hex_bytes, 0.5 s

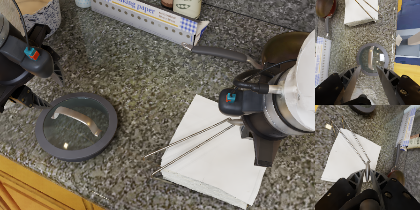R 142 479 348, -12 87 47, 17 -45 88, 11. L -179 461 397, 30 94 17, -40 29 -87, 39. Camera 602, 0 78 63, 100 0 0

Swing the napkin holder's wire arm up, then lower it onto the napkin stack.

A087B66A06735DF647EB78008008008008008007C6
